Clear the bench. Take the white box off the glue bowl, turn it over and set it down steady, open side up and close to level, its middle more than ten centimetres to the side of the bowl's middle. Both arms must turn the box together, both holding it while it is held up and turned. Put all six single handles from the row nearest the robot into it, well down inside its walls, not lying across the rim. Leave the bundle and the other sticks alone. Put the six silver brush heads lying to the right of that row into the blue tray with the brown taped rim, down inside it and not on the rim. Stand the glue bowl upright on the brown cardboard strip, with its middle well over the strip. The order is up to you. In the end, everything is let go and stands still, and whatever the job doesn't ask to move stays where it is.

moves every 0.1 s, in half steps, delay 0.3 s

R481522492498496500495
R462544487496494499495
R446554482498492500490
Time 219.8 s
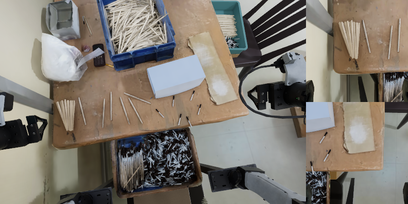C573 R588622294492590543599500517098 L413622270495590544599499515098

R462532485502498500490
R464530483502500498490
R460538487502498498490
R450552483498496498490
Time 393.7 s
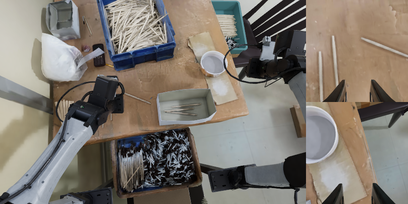C573 R601654329505589545599501487031 L465665302502589546600497500028

L465542492501492506500
L474540495501494506500
L475544493501494506500
L473548491497494508500
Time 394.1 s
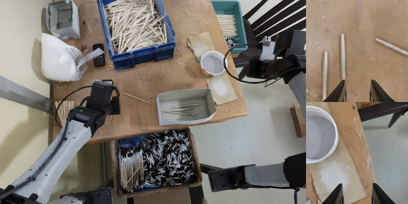C573 R601654329505589545599501487031 L460674302500588548600497505028

L474546489497494508500
L475540493497494506500
L475536491497494506500
L475534491497494506500
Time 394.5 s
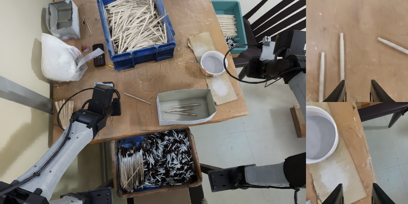C573 R601654329505589545599501487031 L459678302501587550600496505028

L477534492497494506500
L477534492497494506500
L477528492497494506500
L477522490497494506500
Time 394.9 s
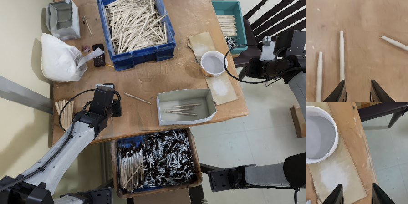C573 R601654329505589545599501487031 L459682302501587550600496505028

L477516492499494506500
L477516492499494506500
L477516492499494506500
L477514492499494506500
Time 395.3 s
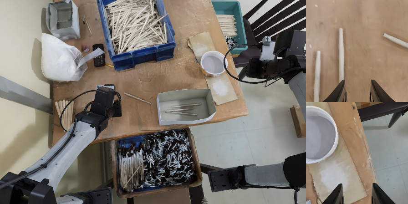C573 R601654329505589545599501487031 L459684302501587549600496505028

L477514492499494506500
L477514494499494506500
L477512494499496506500
L477512494499494506500
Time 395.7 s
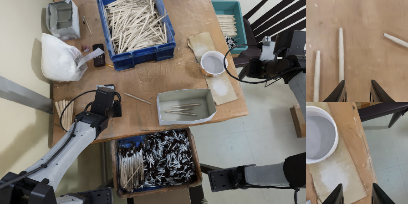C573 R601654329505589545599501487031 L459684302501587549600496505028

L477512492499494506500
L479512494499494506500
L479512492497494506500
L479512494499494506500
L479512494499494506500
L479512492499494506500
L479512494499494506500
L479512494499494506500
L479512494499494506500
L479512492499494506500
L479512492499494506500
L479510494499494506500
L480508496499494506500
L480508496499494506500
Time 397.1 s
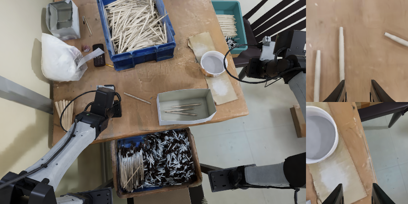C573 R601654329505589545599501487032 L459685302500587549600497505028

L480508496499494506500
L480508496499494506500
L474512497499494506500
L470514497499496506500
L472516497
L476514498
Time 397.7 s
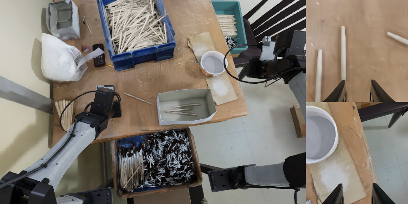C573 R601654329505589545599501487032 L458685302499587549600497506028

L486518497
L496520497
L503522496
L503522496
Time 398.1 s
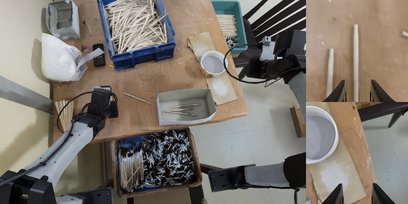C573 R601654329505589545599501487032 L454687302497587549600499508028

L505522497
L507520497
L507514497
L505508497
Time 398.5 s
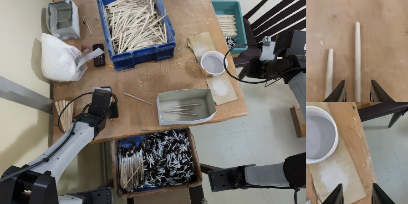C573 R601654329505589545599501487032 L454690302497587549600499508028

L503504496
L503504496
L503504496
L502504498
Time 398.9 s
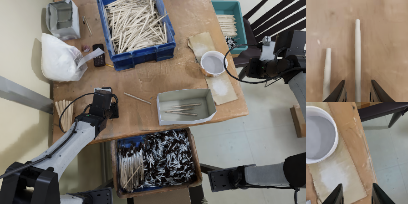C573 R601654329505589545599501487032 L454692302497588548600499508028

L502504498
L503502496
L503502496
hold
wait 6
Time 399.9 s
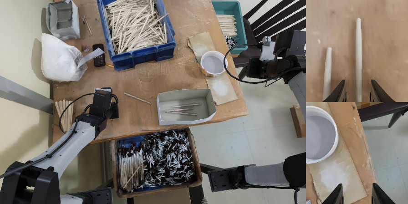C573 R601654329505589545599501487032 L453692302496587548600500508028

hold
hold
L502500500500500498495
L502500500500500498495
